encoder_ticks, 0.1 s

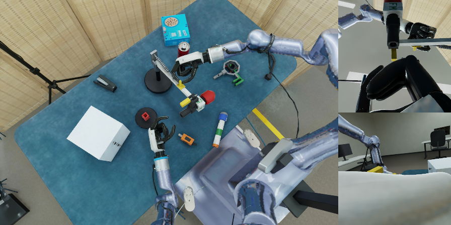R joints 51 -89 60 -61 -32 -28 -8, 464 11 243, -45 89 7, 87 46 -18, 8, tips -19 97 105, -41 104 134, -31 76 72, -48 78 65, -63 79 55. L joints -29 -101 -4 -62 95 71 -99, 383 133 169, 8 -77 63, 98 -5 -18, 41, tips 11 91 119, 31 123 141, 28 79 84, 44 75 72, 59 76 62. Camera 242 261 920, 22 -19 -96, -65 -76 0
2626,1030,2731,1353,1681,1731,1962,8,-19,97,105,-41,104,134,-31,76,72,-48,78,65,-63,79,55,1719,897,2006,1344,3125,2853,921,41,11,91,119,31,123,141,28,79,84,44,75,72,59,76,62

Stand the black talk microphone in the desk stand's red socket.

2626,1030,2731,1353,1681,1731,1962,0,-19,97,105,-41,104,134,-30,76,72,-48,78,65,-63,79,55,1703,892,1988,1339,3131,2861,1088,49,11,92,119,31,123,141,28,79,84,44,75,72,59,76,62
